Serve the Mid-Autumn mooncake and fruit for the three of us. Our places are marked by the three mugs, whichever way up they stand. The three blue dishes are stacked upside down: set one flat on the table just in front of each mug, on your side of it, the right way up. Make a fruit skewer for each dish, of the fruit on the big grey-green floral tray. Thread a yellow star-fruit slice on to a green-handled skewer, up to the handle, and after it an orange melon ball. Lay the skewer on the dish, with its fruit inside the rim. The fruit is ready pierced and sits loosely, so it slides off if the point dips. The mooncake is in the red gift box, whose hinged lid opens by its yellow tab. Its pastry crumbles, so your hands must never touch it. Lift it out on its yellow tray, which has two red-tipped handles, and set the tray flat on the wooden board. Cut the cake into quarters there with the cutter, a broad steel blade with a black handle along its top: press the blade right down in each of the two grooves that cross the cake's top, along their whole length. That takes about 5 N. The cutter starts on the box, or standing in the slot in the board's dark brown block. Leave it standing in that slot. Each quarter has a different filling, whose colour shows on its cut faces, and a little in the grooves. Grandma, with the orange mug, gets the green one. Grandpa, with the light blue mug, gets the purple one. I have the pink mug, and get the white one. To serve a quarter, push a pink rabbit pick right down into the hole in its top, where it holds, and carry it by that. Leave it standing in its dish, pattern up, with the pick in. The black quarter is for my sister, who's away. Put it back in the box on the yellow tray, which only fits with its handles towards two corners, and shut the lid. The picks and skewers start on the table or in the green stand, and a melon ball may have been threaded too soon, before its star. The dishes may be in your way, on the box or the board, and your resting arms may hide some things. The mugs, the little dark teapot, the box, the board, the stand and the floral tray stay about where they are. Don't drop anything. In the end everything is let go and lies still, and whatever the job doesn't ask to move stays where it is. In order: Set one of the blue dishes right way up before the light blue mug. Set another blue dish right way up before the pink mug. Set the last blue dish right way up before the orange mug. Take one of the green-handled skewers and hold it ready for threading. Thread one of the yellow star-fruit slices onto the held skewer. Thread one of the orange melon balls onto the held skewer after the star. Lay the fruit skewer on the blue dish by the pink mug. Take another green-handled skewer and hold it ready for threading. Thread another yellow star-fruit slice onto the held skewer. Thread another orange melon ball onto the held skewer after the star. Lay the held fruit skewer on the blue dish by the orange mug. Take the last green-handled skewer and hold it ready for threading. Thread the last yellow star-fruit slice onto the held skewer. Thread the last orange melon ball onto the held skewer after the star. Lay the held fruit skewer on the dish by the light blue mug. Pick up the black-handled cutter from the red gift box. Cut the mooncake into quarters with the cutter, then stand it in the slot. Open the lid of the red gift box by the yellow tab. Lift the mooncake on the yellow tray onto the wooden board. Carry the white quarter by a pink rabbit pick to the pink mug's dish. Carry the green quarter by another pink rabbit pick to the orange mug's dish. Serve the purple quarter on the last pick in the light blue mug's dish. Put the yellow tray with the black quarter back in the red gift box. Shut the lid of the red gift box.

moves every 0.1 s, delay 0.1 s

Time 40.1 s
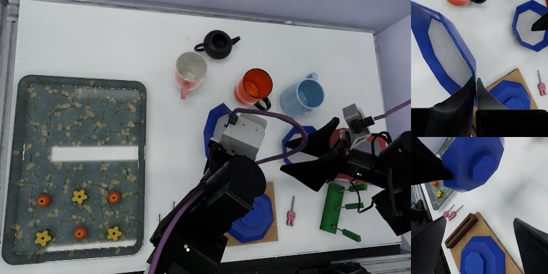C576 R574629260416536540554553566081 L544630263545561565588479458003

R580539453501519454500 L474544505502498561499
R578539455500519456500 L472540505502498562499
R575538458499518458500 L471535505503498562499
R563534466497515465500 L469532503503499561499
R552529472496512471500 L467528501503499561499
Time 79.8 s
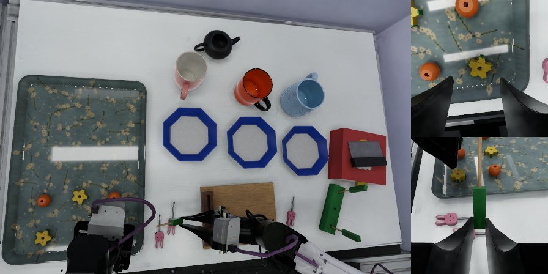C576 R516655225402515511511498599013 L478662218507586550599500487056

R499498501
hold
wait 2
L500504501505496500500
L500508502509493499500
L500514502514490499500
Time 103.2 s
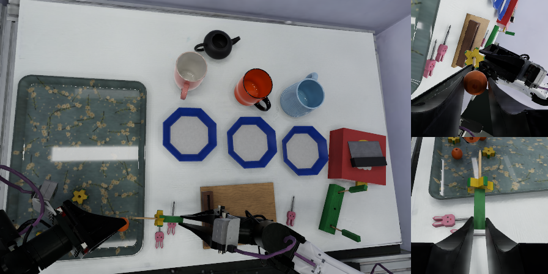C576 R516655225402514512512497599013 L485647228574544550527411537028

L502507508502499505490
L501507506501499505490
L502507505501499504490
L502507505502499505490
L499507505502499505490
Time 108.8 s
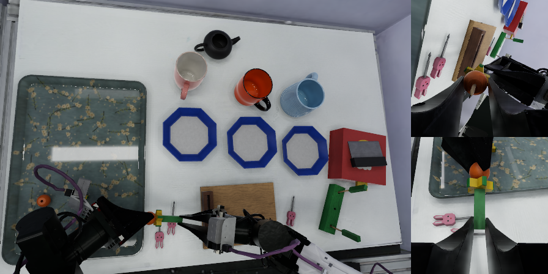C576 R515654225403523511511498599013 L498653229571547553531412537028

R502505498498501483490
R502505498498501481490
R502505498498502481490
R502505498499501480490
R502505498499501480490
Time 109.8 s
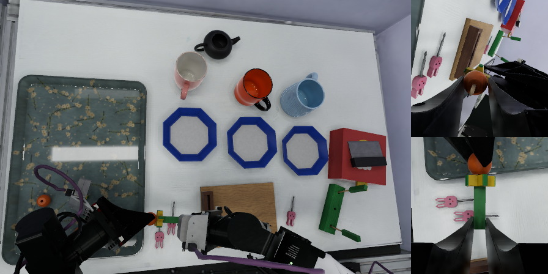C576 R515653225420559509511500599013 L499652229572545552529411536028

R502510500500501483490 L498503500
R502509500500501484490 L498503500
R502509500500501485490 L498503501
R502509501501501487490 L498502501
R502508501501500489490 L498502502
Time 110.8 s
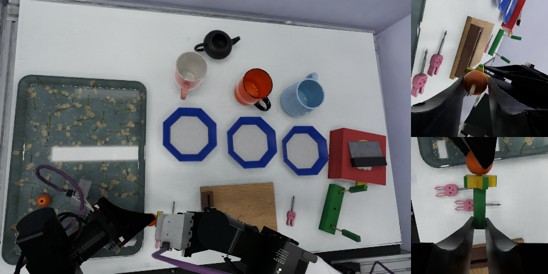C576 R515654225434575507511500599013 L499653228572546552529412537028

R502506502502500496490 L498500502
R502506502502500497490 L499500502
R502505501
R503503501
R503503501
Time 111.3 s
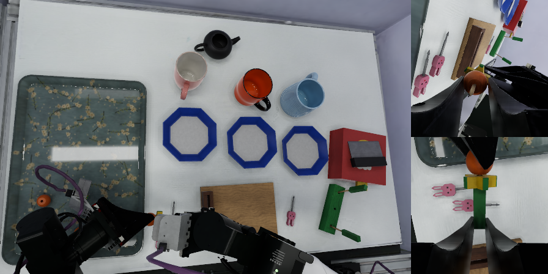C576 R515654225435576509511498599013 L499653228572547552530412537028

R503503500
R502503500 L500499502
R502503499 L500499501
R502503499 L500499501
R502503499
R502503499
R502503499
R502503498
R502503498
R502503498
R502503498
R502503498
R502503498
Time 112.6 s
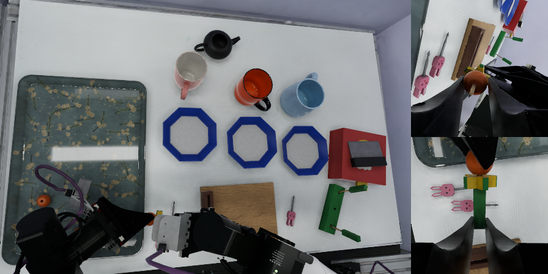C576 R515655225435576509511497599013 L499653229571547552531412537028

R502502498
R502502498
R502502498
R502502498
R502502498 L500499500500500499522
R502502498 L500499500500500499522
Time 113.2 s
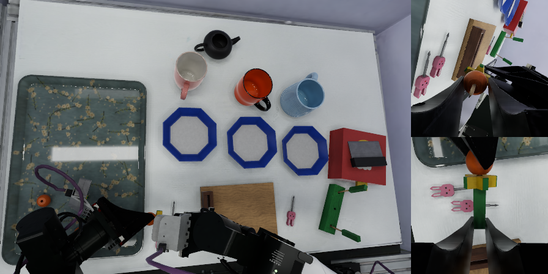C576 R515655225436576509511497599013 L499653229571547552531412537030

R501501499 L500499500500500499518
R493493502500500503490
R492492502500500504490
R492492501500499504490
R492492501500499504490
R492492501500499504490 L501499499
R492492501500500504490 L501499499
R492492501500500504490 L494495494
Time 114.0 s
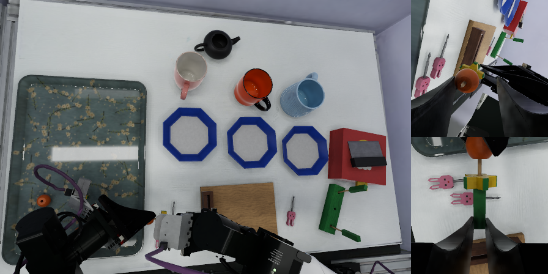C576 R517657224439579509511498599013 L499653229571547553531412536049

R494493501501500503490 L487490489
R495494501501500503490 L478486483
R496495501 L475484478
R502497510 L481485474499506498500
R507497519501499501490 L489487471501509497500
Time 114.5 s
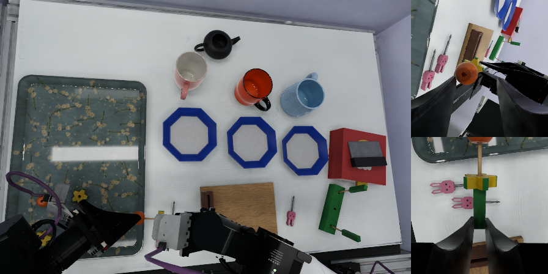C576 R516656225437577509511498599013 L488648228568547557531412535049

R514495538503499501490 L515491469508516498500
R521494554504499500490 L535492470516521498500
R529494567505498499490 L554493471524526499500
R533496571505496498490 L562494472528528499500
R534500570503498499490 L556495478528526498500
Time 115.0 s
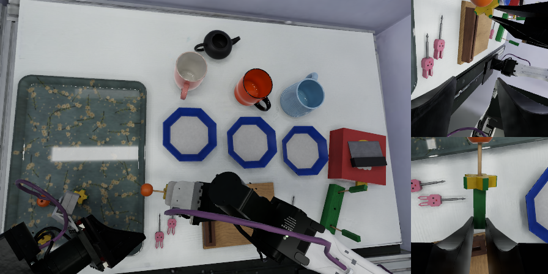C576 R522652246435575514515495599013 L499645218580538546540409506049

R532504567501501500490 L548494485526522497500
R524514553497507501490 L536496493519516497500
R517522540495512503490 L529498496514512497500
R508526522494510502490 L517499502507505498500
R502525513496508503490 L508501504503501499500
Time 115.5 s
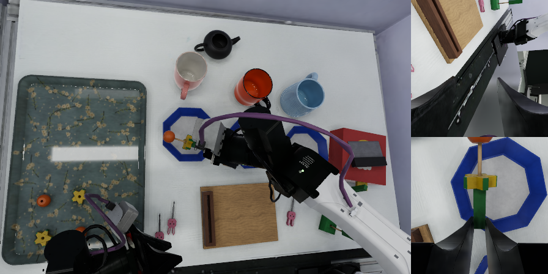C576 R531657270436574520527497596013 L515643212591525532536412468049

R499524505498504502490 L501504506
R500523501499502502490 L500507504498497501500
R501518499 L500508502497498501500
R501512499 L500509501496498501500
R501508500 L499509500496498501500
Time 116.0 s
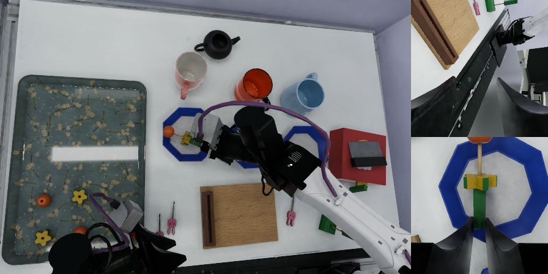C576 R530662271435573521530499595013 L515642214591524533535412466049

R501506499 L499507500497498501500
R502507498 L499504500
R503508498 L500502501
R503508497
R503506498
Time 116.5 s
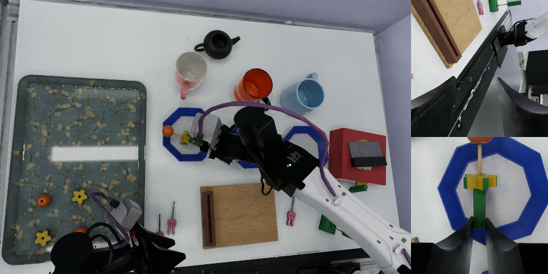C576 R530663271434572521530499595013 L515644214590525534536412470049

R502503500
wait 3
R501499501500501501490
R501498501501500503490
R501498500502500506490
R500495500503500508490
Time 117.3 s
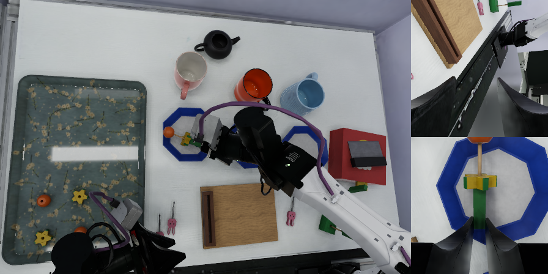C576 R531666270434572521530501595013 L515644214590525534536412470049

R498489501505500511490
R495478503507500513490
R495473504508500515490
R496471503508500515490
R496470503508500515490
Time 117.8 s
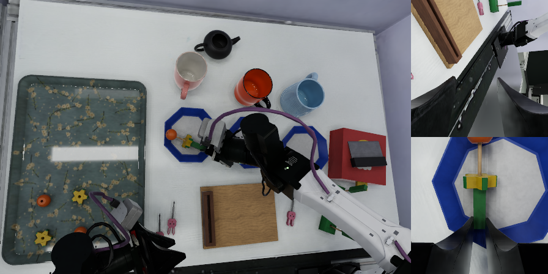C576 R532669269427565522531503595013 L515644214590525534536412470049

R495469503509500515490
R494468503509499515490
R494468503509499515490
R494468504509499516490
R495469503509500515490
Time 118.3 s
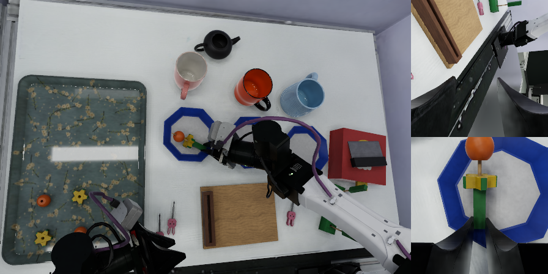C576 R532668269419553525531503595013 L515644214590525534536412470049

R495468504509500516490
R495466504510500516490
R495465505510500516490
R495465504510500516490
R495464504510500516490
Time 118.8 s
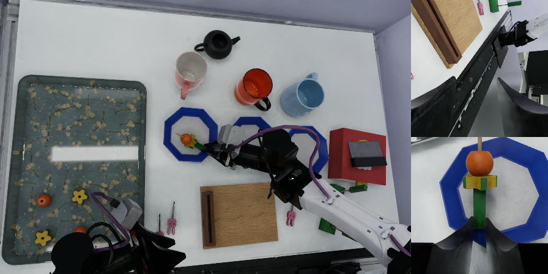C576 R533667269413541527531504595013 L515644214590525534536412470049

R495466504510500516490
R495466505511500516490
R495467506510500516490
R496472505509500514490
R496477504508500512490
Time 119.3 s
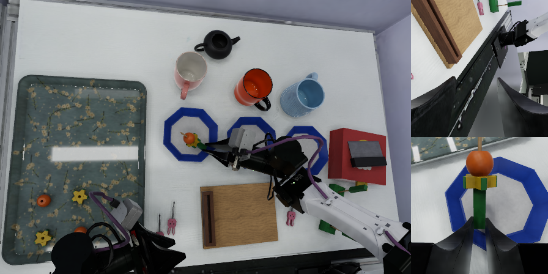C576 R532662269408525529531502595013 L515644214590525534536412470049

R497484503506500508490
R497489502504500505490
R498492502503500503490
R499494502
R500496502
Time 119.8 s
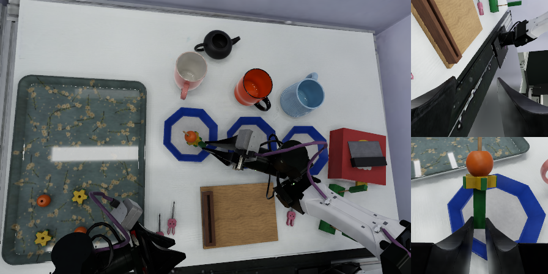C576 R531658270406517529530500595013 L515644214590525534536412470049

R500498502
hold
hold
hold
hold
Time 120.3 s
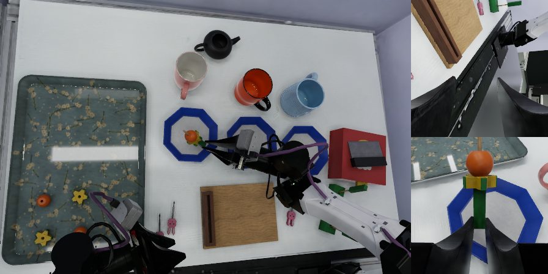C576 R531657270406516530530500595013 L515644214590525534536412470049

R500502501498501494490
R500504501496501489490
R499505501494501482490
R497499502494501478490
R498494502495501476490
R497492496495499474490
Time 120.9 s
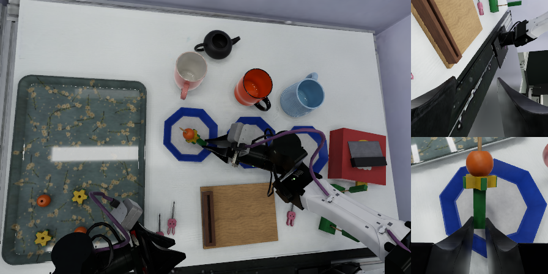C576 R532663272411535529532503595013 L515644214590525534536412470049

R498494493494499473490
R501497491493499472490
R504500490492499471490
R506506489491499470490
R507518488490499471490
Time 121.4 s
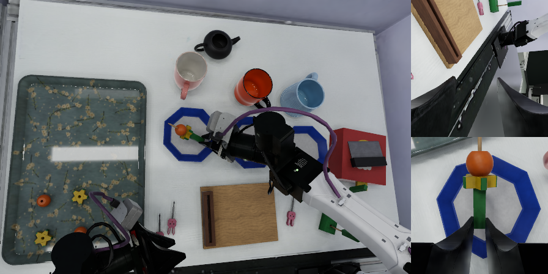C576 R529658274423558527533499595013 L515644214590525534536412470049

R510530485489499473490
R512534484490499477490
R511528485492498481490
R507518489496498487490
R502509492499497492490
